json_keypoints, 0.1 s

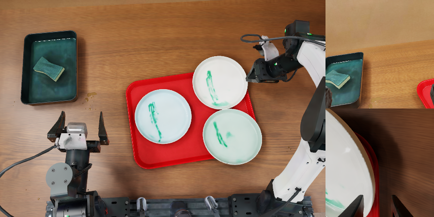R 396 -257 53, 8 39 -92, 11 -92 -38, 29. L 242 258 186, 100 -2 -9, -3 -100 -9, 97. Camera 41 43 888, 30 0 -95, -3 -100 -1
{"right": {"points": [386.5, -303.7, 162.9, 393.1, -234.4, 62.1, 398.7, -279.1, 43.5]}, "left": {"points": [122.6, 261.2, 196.6, 240.3, 200.4, 180.6, 243.9, 316.5, 190.6]}}

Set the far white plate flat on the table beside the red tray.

{"right": {"points": [388.8, -298.4, 154.2, 395.4, -226.6, 55.2, 400.9, -270.6, 35.6]}, "left": {"points": [122.6, 261.2, 196.6, 240.3, 200.4, 180.7, 243.9, 316.5, 190.7]}}
